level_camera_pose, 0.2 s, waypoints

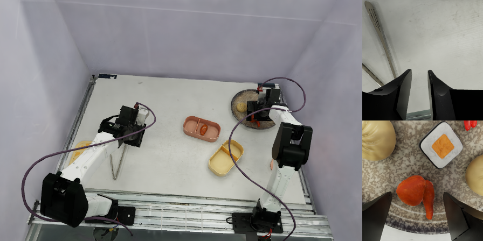R 422 921 615, -2 84 54, 100 1 2, 77. L -172 829 422, 16 87 48, 95 0 -31, 25. Camera 950, 2 84 54, 100 -3 0
R606730404498584554600501502077 L457707356516587548595500469025

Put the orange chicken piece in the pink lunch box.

R605732403499584554600500503076 L457707356516587548595500469026
